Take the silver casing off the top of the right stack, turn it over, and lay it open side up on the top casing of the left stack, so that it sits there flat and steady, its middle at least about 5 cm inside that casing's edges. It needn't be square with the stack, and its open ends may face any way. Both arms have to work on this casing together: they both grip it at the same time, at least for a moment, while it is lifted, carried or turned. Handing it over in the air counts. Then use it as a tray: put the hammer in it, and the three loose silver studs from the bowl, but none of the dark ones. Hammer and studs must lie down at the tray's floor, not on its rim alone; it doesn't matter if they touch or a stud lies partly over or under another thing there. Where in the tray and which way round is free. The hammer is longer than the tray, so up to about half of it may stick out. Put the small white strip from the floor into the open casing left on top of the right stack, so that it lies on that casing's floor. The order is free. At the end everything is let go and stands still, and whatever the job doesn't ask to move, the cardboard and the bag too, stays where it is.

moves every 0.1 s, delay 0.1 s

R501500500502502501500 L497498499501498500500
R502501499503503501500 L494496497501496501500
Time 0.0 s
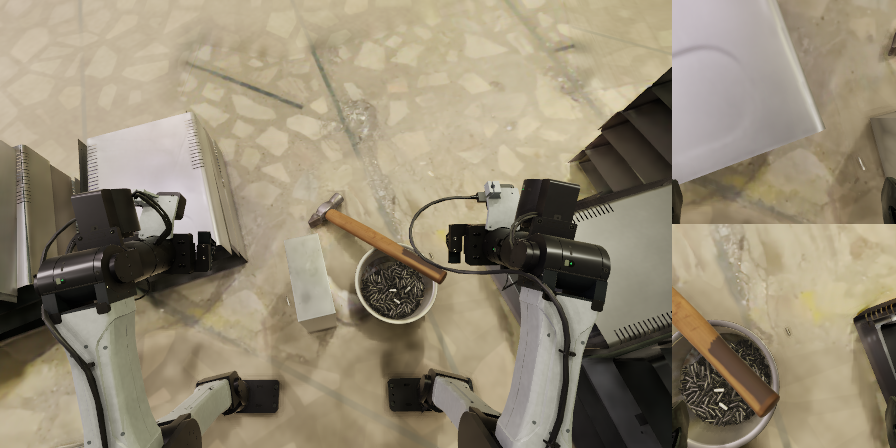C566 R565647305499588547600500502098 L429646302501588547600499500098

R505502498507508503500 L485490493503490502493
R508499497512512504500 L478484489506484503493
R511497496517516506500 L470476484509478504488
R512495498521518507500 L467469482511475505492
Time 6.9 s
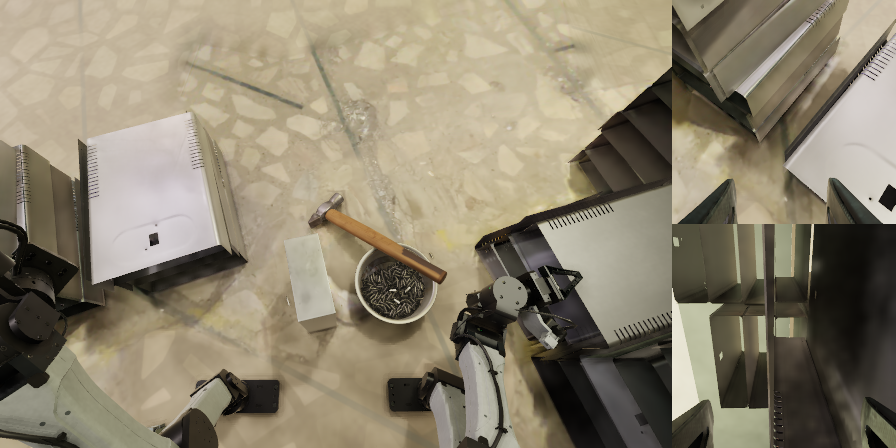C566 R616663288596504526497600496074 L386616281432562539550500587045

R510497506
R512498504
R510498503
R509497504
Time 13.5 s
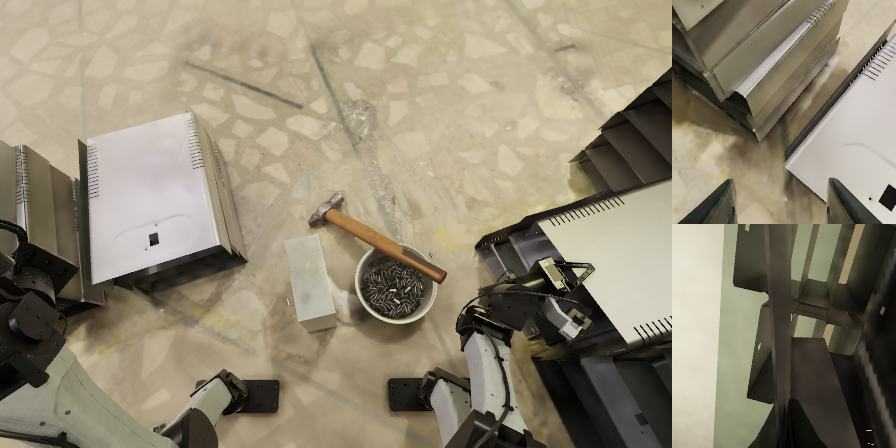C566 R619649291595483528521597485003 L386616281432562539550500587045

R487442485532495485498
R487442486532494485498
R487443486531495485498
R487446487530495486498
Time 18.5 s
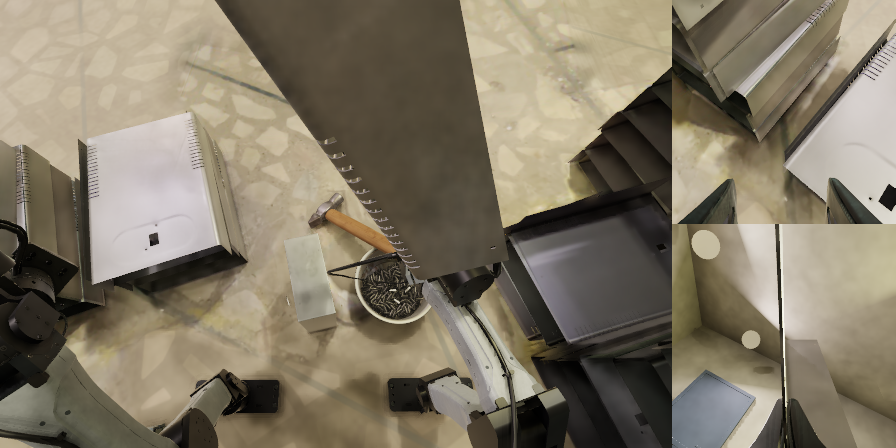C566 R515571301455413518589455507002 L386616281432562539550500587045

R472540555480512494499
R472543559478513494499
R483538561475513498499
R483540563473514498499
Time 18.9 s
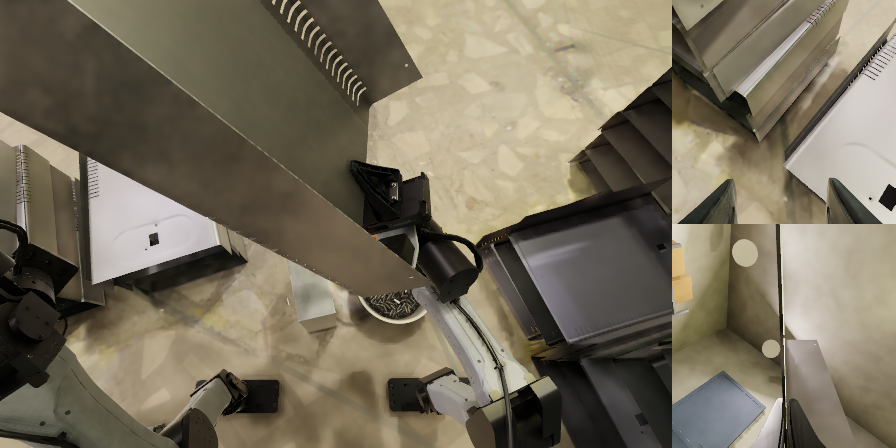C566 R503576299440420511580440498002 L386616281432562539550500587045

R481542565473515498499
R488537563472514502499
R484540563473515500499
R481543562474516498499
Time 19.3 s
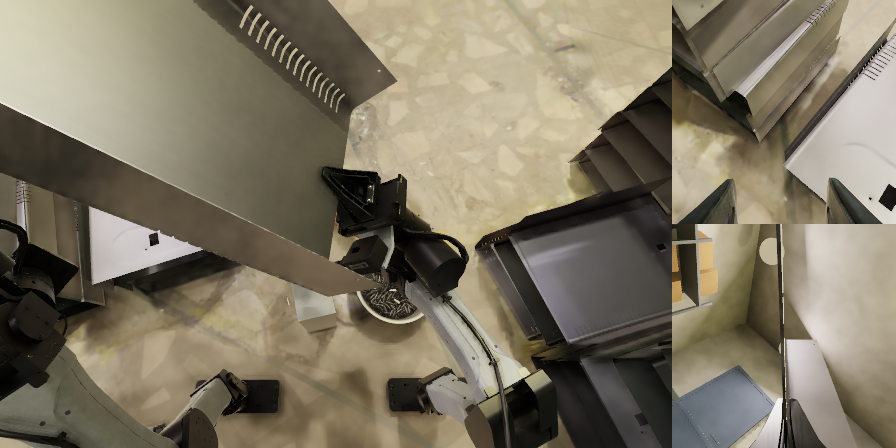C566 R496581301433427511573432494002 L386616281432562539550500587045

R476545561475517496499
R473548559477517495499
R471549558478518493499
R471549556479518493499
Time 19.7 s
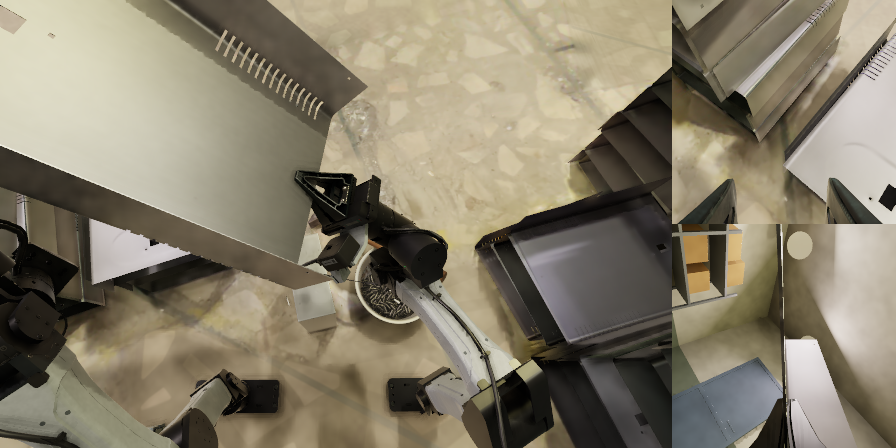C566 R487588304425435514565424493002 L386616281432562539550500587045

R472547553481519493499
R473544549483519493499
R474541545486519493499
R475537541489519493499
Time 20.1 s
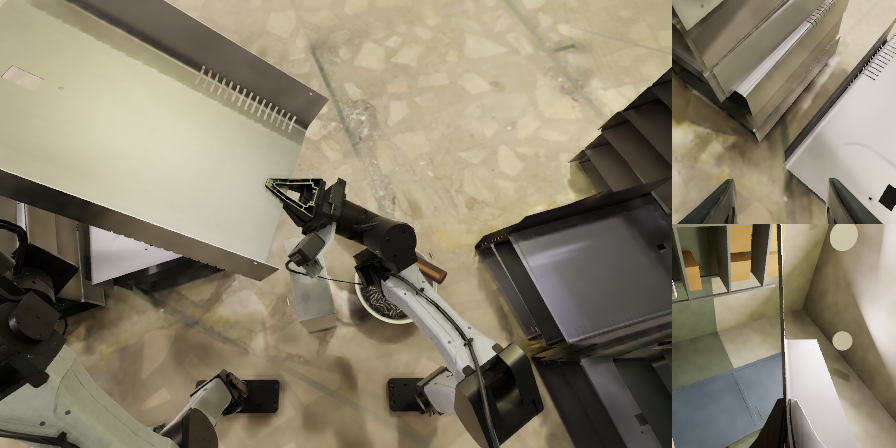C566 R474603310415451519549413495002 L386616281432562539550500587045

R475533537492518493499
R475528534495518494499
R476522532498517495498
R477515529500517496498
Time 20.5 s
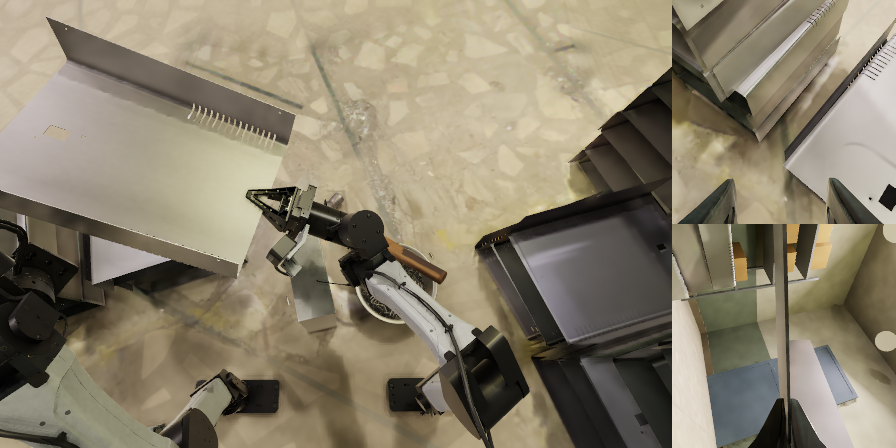C566 R462619314408468522533406499003 L386616281432562539550500587045

R478509527503517497498
R478506525504517498498
R480502524505517499498
R487495523505517502498
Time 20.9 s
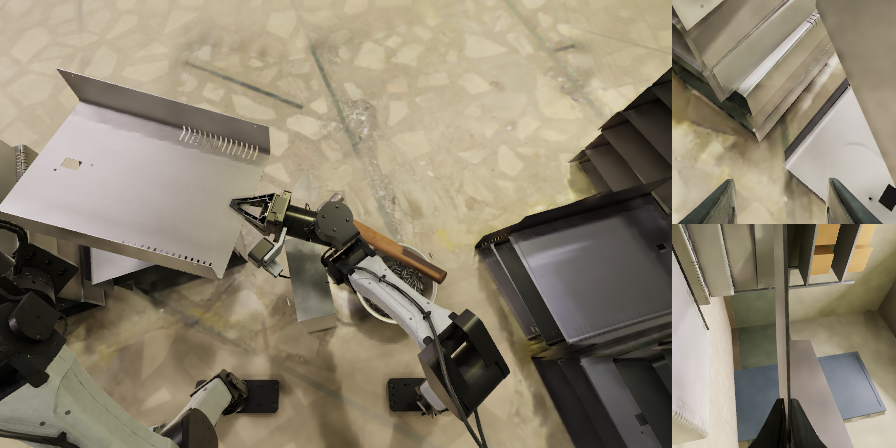C566 R452631316404481521519402499003 L386616281432562539550500587045

R491492522505516503498
R493488521506516504498
R494483520507515505498
R495480518507514506498
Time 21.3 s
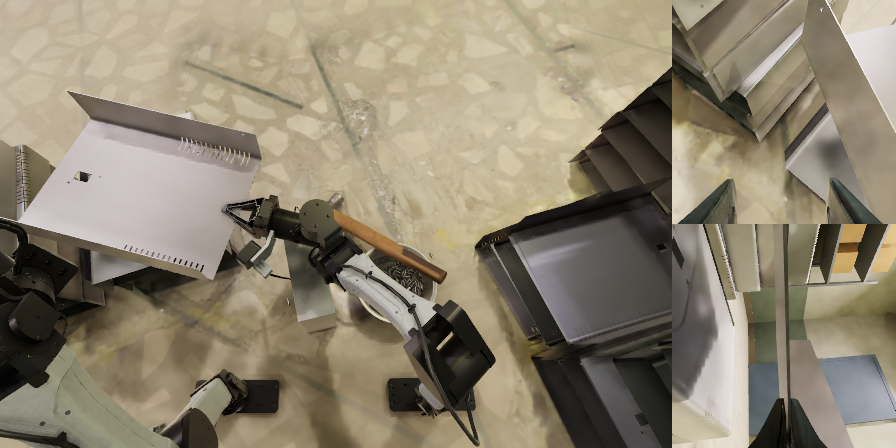C566 R446639318403489523510401498003 L386616281432562539550500587045

R497476515507513508498
R498474513507512508498
R498472512507511509498
R498471512507511509498
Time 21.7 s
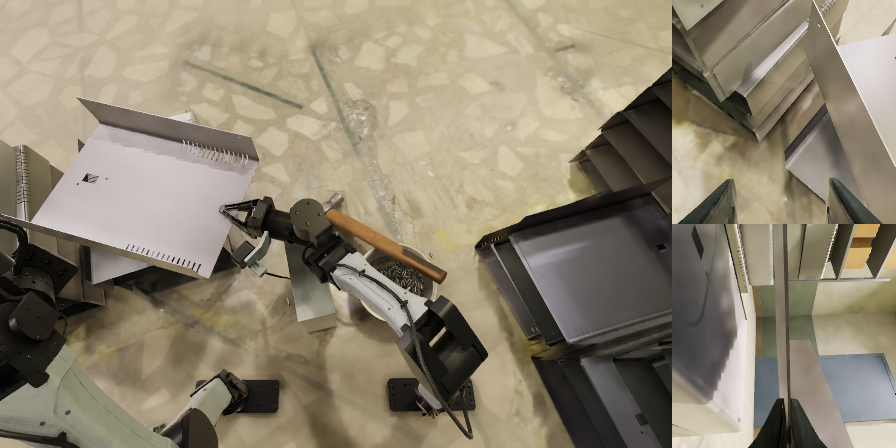C566 R443643319403493525506400497003 L386616281432562539550500587045

R497470512508510509498
R498470511508510509498
R500469511507510510498
R502468510507510510498
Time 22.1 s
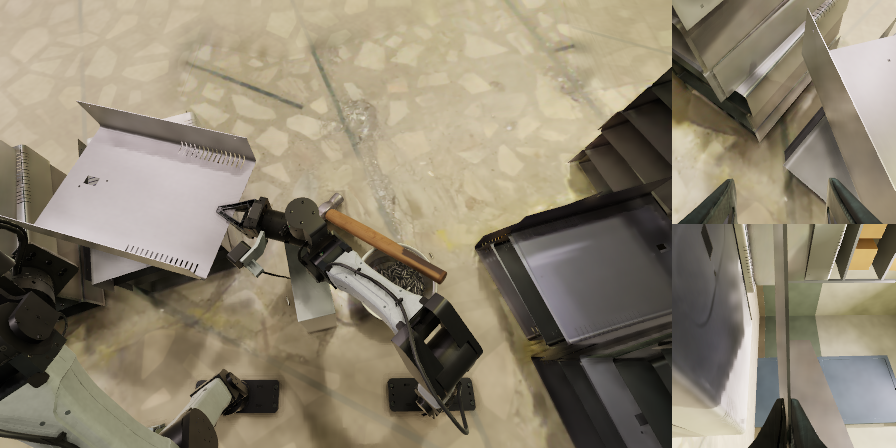C566 R441645320403496525504400496003 L386616281432562539550500587045

R502466510507510511498
R503465510507510511498
R503464510507510512498
R503463509507510512498
